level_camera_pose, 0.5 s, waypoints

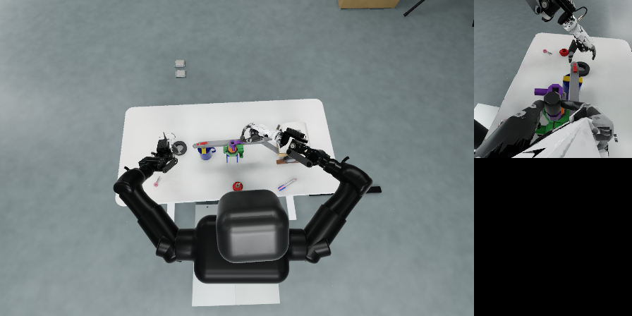R 39 935 443, -85 50 -19, -22 0 98, 20, tips -17 121 198, -18 161 214, -29 117 165, -49 121 160, -70 124 156. L -309 1143 496, 27 96 9, -35 1 94, 92, tips 15 76 203, 16 194 201, 30 114 158, 51 119 153, 72 125 149. Camera 1207, 1 94 35, 100 -1 0
R510734361415550481478500598020t500500500i500500500m500500500r500500500l500500500 L423786374527596509465501594092t500500500i500500500m500500500r500500500l500500500

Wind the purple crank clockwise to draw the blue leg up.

R510734361415550481478500598000 L423787375525597508468500595096i500499501
